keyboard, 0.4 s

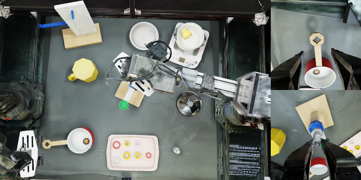R 2 656 89, 1 100 0, 70 -1 -72, 14. L -355 758 -160, -8 100 0, -7 0 100, 53. Camera 860, 1 100 9, 100 -1 0

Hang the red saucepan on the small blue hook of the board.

R> x14 L> f1
